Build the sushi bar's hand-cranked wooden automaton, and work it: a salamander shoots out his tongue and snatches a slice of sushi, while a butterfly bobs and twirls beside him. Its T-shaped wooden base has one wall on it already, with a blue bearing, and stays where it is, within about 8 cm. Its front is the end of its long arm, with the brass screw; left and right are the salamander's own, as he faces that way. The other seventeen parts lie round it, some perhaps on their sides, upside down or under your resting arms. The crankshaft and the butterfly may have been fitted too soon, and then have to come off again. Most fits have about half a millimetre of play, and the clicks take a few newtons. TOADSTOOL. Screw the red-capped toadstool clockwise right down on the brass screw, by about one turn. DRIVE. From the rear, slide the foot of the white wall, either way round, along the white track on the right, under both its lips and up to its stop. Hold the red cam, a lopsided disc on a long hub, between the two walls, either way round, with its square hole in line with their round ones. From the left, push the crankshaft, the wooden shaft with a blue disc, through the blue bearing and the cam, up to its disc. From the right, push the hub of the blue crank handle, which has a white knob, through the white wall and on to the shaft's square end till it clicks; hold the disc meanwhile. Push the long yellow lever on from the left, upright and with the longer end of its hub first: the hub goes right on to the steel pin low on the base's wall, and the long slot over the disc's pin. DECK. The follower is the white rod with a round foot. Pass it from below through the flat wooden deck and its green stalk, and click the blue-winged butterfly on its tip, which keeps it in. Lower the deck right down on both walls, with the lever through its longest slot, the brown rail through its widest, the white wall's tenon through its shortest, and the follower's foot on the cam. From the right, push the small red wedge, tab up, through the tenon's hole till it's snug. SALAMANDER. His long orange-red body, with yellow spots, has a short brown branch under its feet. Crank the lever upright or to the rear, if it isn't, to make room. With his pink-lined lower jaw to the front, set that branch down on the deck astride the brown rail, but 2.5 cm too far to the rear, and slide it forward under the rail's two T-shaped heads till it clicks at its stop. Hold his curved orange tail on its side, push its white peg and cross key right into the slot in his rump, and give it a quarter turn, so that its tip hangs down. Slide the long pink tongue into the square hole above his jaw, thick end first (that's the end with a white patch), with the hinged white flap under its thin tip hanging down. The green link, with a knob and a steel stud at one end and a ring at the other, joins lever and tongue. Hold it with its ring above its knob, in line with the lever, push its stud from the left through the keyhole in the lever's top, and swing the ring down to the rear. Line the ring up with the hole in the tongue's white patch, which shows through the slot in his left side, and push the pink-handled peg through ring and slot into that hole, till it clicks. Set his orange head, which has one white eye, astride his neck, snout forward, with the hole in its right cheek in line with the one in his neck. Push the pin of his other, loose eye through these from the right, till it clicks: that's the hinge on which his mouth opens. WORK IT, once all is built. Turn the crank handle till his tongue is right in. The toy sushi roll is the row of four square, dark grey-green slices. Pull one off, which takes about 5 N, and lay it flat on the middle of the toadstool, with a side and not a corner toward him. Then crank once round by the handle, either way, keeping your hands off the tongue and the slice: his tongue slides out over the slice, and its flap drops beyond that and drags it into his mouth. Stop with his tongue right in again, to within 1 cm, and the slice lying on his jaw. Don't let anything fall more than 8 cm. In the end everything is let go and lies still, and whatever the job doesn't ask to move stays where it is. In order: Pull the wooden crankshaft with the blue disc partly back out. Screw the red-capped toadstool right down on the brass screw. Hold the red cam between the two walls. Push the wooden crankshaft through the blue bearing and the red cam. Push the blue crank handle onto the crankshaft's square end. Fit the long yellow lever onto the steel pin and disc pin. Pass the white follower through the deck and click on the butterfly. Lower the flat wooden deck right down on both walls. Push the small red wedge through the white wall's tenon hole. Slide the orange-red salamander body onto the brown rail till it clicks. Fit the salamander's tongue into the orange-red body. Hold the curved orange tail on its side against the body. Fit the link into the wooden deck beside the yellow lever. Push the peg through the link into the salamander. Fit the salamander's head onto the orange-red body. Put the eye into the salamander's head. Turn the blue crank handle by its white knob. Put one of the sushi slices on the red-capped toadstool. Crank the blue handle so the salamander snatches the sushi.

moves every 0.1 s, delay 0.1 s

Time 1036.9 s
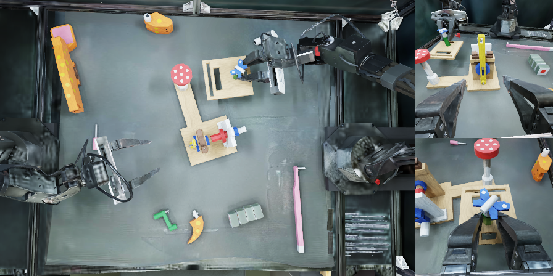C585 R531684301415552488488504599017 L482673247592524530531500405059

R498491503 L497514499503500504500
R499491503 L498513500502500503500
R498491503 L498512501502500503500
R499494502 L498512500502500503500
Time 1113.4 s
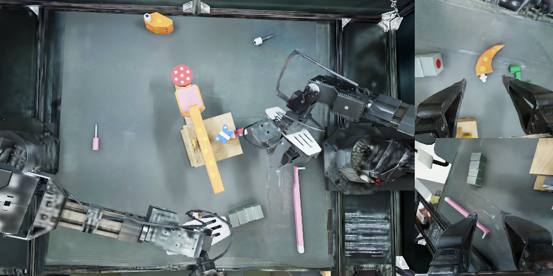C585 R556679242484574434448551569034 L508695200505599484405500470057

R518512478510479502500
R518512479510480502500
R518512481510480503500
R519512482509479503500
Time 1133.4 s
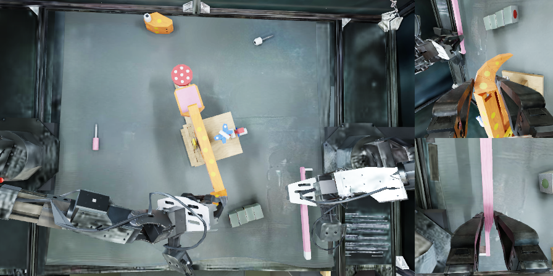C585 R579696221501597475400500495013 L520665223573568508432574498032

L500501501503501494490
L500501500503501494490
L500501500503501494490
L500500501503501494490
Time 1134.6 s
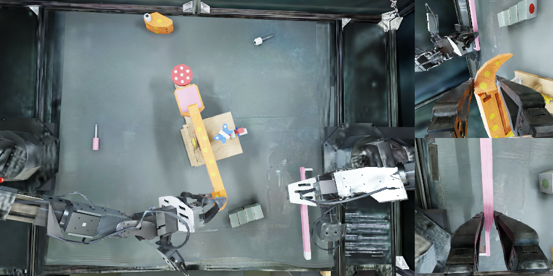C585 R579696221501597475400500495013 L520665223587549511451587504032

L501502502505500494490
L502502501505501494490
L502502501505500494490
L502502501505500492490
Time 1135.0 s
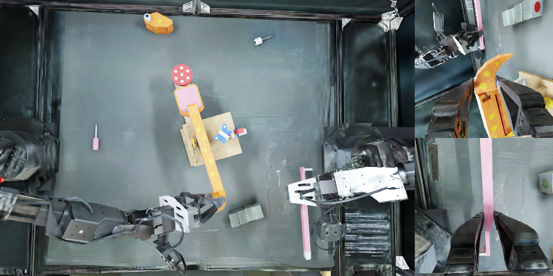C585 R579696221501597475400500495013 L520665223590542512457590506032

L502502501506500489490
L502502501506500488490
L503502501507500488490
L502502501507500488490
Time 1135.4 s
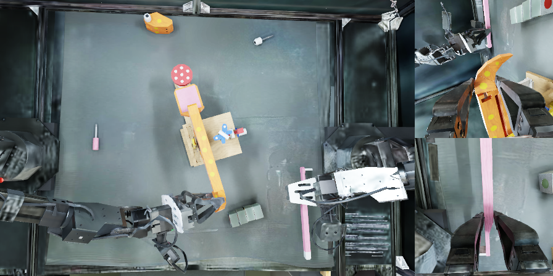C585 R579696221501597475400500495013 L520665223595529514469595510032

L502501501506500487490
L502501501506500487490
L502502501506500487490
L502502501505500487490
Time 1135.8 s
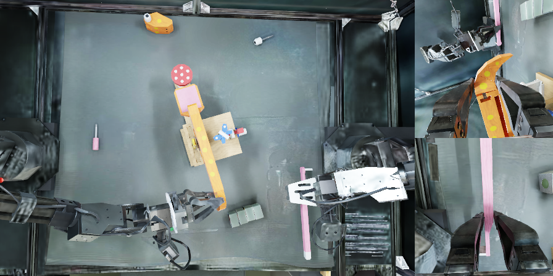C585 R579696221501597475400500495013 L521665224598514515484597516032

L502501501505500487490
L501502500504500491490
L500502501503499495490
hold
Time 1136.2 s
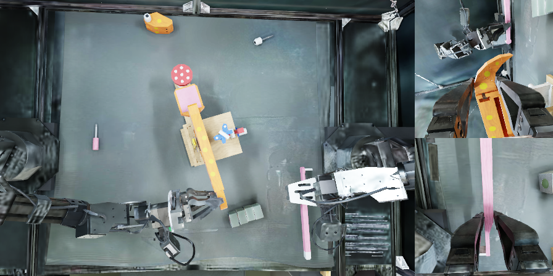C585 R579696221501597475400500495013 L521665224599503515494598519032

L500502501
hold
L500502500
hold
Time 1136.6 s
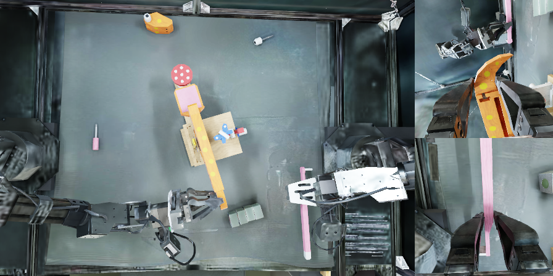C585 R579696221501597475400500495013 L521665224599502515495598520032

L501502501
hold
hold
hold
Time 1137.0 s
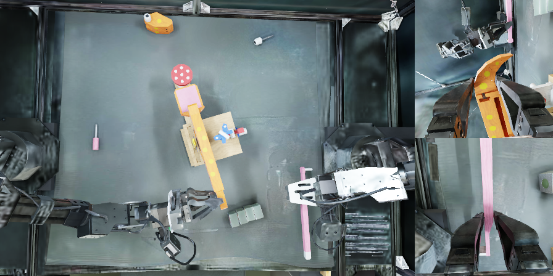C585 R579696221501597475400500495013 L521665224599501515496598521032

R482486500501502507490
R464473500502503515490
R451460500501504521490
R448456500501504523490
R448453502501506523490
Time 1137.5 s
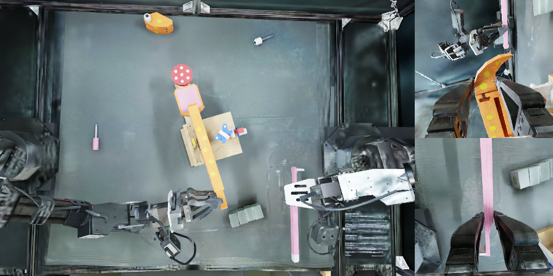C585 R566686221482596477402481500013 L521665224599501515496598521032

R449451504501506524490
R450449507501507524490
R450448509501507524490
R450446512500508524490
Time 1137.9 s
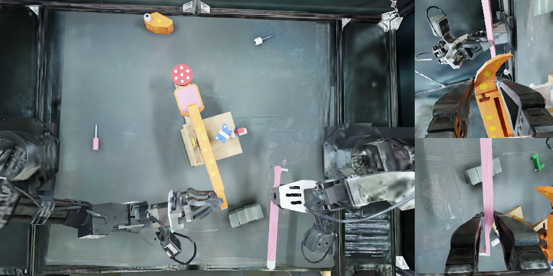C585 R549671223456588481410456506013 L521665224599501516496598521032

R450446516500509523490
R450445522501511523490
R450446524501511523490
R451449528502510522490
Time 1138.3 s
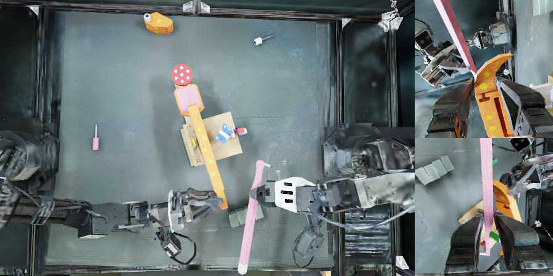C585 R533655228433573487426435515013 L521665224599501515495598521032

R451449530502510522490
R452451535503510522490
R452453537504510522490
R458461536504508519490
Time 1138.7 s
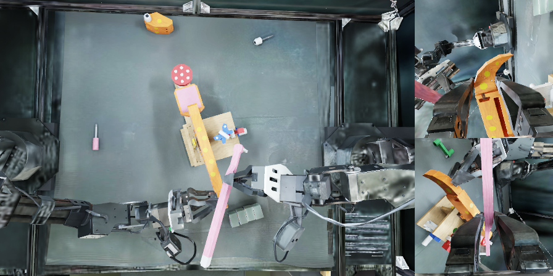C585 R516641239417556498445419520013 L521665224599501515495598521032

R464468532504506515490
R468471530503505514490
R478478522502504511490
R478481524502504510490
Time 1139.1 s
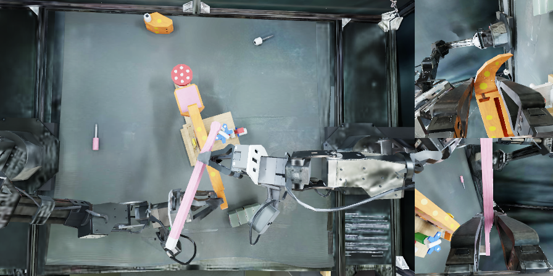C585 R505634248410544506458411519013 L521665224599501515495598521032

R476481527503504510490
R472480534503504512490
R480482526502503509490
R482486527503503508490
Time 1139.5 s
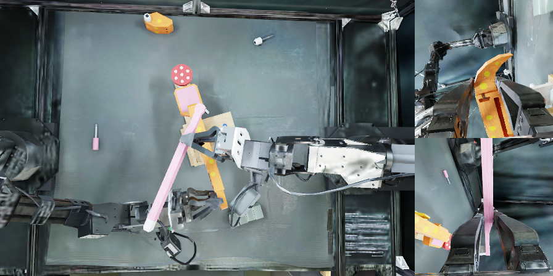C585 R497632257407536510467407518013 L521665224599501515495598521032

R480489529504502509490
R477491536504502510490
R483490528502502508490
R485493528502501507490
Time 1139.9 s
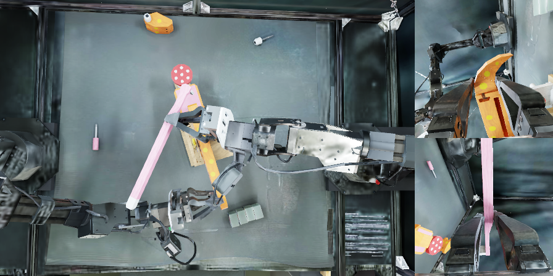C585 R490633267405529514473405514013 L521665224599501515495598521032

R484495531503501507490
R482498538504501507490
R488495529503501506490
R489497528502500506490
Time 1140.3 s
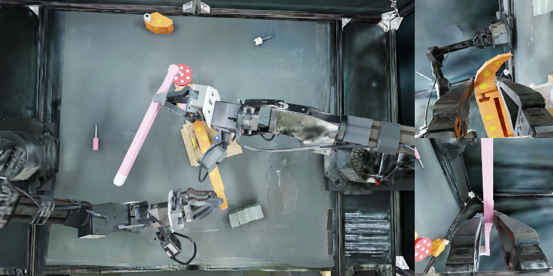C585 R485636277404525516477403511013 L521665224599501515495598521032

R488499530502499506490
R487502537502499507490
R491497530502499506490
R493498528502498506490
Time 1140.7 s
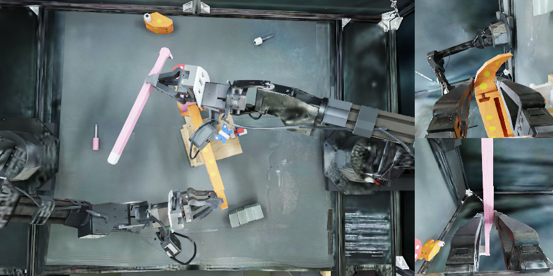C585 R480641287403521515480402509013 L521665224599501515495598521032

R492500530502497506490
R492504536502496507490
R495498530502498506490
R497500528501496506490
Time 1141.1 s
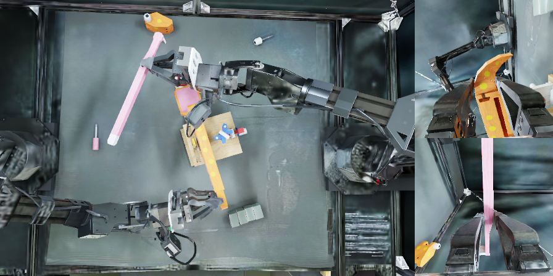C585 R477647297402518511483402506013 L521665224599501515495598521032

R497502529501494507490
R498507535501493507490
R500501528501496506490
R503502527500494506490
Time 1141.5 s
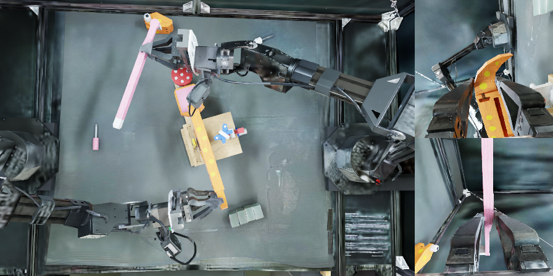C585 R476654306401514504486401505013 L521665224599501515495598521032

R503505526499490507490
R505509530500488507490
R506501525500492506490
R508499519500490506490
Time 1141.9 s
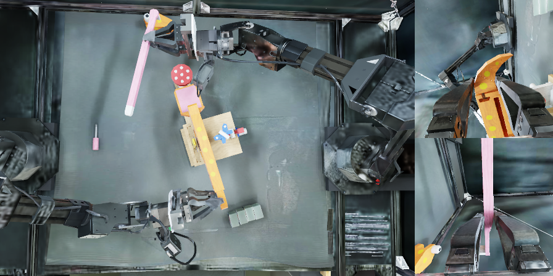C585 R477661315401510493490401506013 L521665224599501515495598521032

R508498513500488506490
R509500513500487506490
R509494514500492505490
R509492510501491505490
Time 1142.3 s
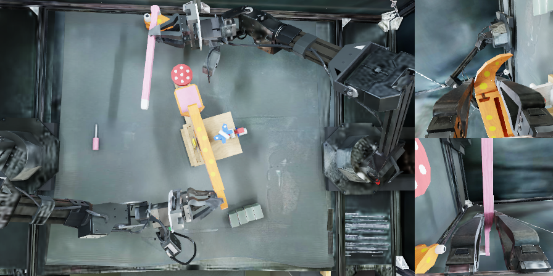C585 R479666318402505479493400506013 L521665224599501515495598521032

R508491505501489505490
R509490505501489505490
R510490507501491505490
R510488505501490505490
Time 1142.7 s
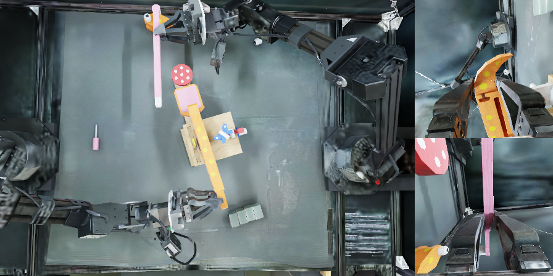C585 R481668318406502466496400505013 L521665224599501515495598521032

R510486501502488504490
R510485499502487504490
R508486500502490504490
R506485503502495503490
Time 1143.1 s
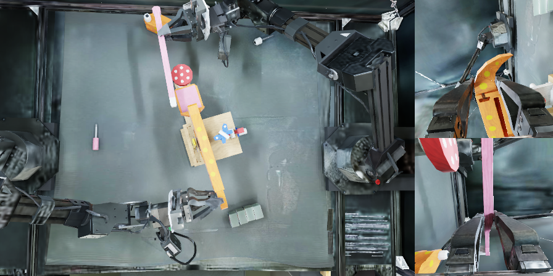C585 R483669317412500453497400505013 L521665224599501515495598521032

R504485504501499503490
R502484504
R502484504
R502483504
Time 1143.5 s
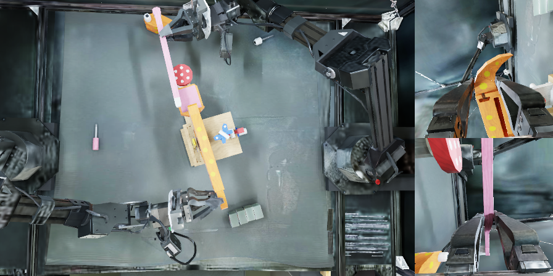C585 R484669317413500451498400504013 L521665224599501515495598521032

R502485505
R501486503
R501488502
R501491500
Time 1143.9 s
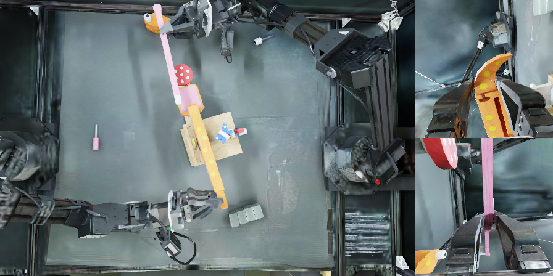C585 R484667319412499452499400504013 L521665224599501515495598521032

R500494499
R500498499
hold
hold
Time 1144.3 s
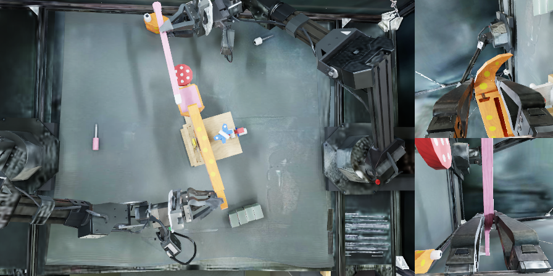C585 R484665319412498452500400504013 L521665224599501515495598521032

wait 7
R502502500500499500490
R503504501501497500490
R504506502501496499490
R505510503501496499490
R505517503500497498490
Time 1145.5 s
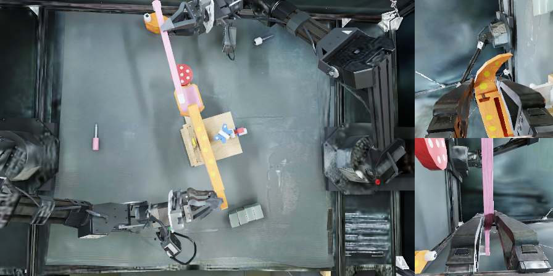C585 R485663318414498448501400501013 L521665224599501515496598521032

R505518502499497498490
R505519501499497498490
R504518499499497498490
R503516500
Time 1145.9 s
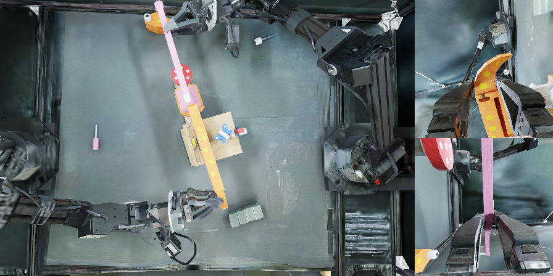C585 R487664318416499445501400501013 L521665224599501515496598521032

R501515500
R500514502
R500514502
R500514501
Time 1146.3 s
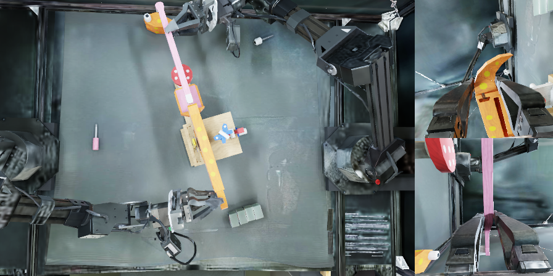C585 R487665318417499445501400501013 L521665224599501515496598521032

R500510501
R500506501
R500503500
hold
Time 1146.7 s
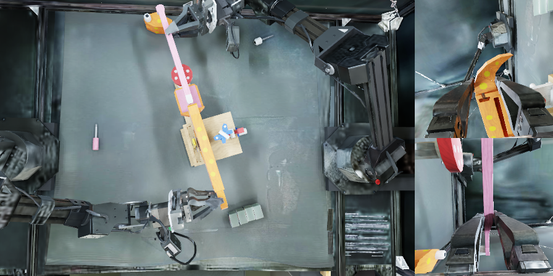C585 R487668318417499445500400502013 L521665224599501515496598521032

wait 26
R500500499
R501500497
R501500496
R501498495
R501494494
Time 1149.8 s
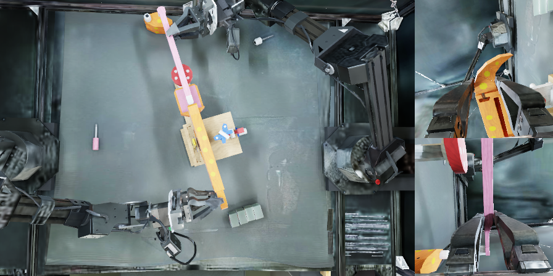C585 R488670318416500445498400503013 L521665224599501515496598521032

R501492494
R500489493
R500488492
R500487491
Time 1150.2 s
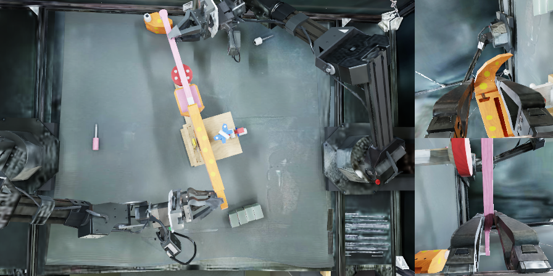C585 R489671317416500446498400503013 L521665224599501515496598521032

R500488490
R499487490
R498488490
R497488490502498501490
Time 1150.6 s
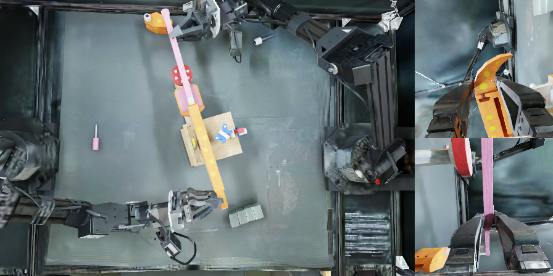C585 R490671318415500447498400503013 L521665224599501515496598521032

R497488490502498501490
R497487489502497502490
R497490489501497501490
R497493490
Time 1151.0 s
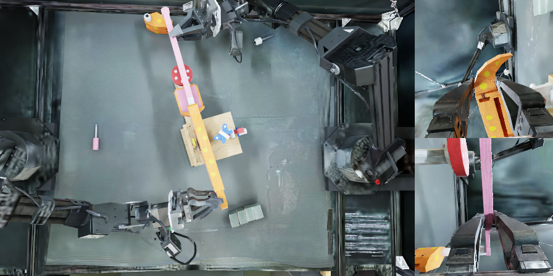C585 R490669318415500448499400502013 L521665224599501515496598521032

R497497491
R497499492
R497500492
R497500492
